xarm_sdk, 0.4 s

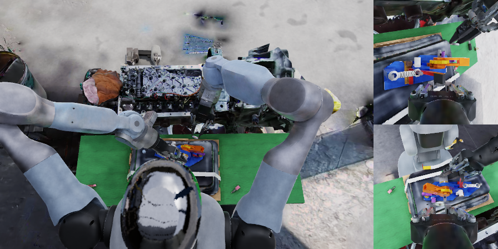R 368 -65 668, -45 18 -88, 27 96 6, 24. L 271 -16 633, -16 -60 -78, -20 -76 62, 30. Camera -28 -38 1726, 38 1 -92, 6 -100 1
right.set_servo_cartesian([367.7, -65.0, 667.8, 176.3, -28.7, 165.9])
right.set_gripper_position(197)
left.set_servo_cartesian([270.7, -15.9, 633.4, 141.5, 0.2, -14.8])
left.set_gripper_position(245)

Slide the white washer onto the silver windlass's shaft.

right.set_servo_cartesian([375.0, -37.4, 651.9, 179.1, -35.7, 165.7])
right.set_gripper_position(0)
left.set_servo_cartesian([270.4, -15.7, 633.3, 141.6, 0.3, -14.9])
left.set_gripper_position(0)
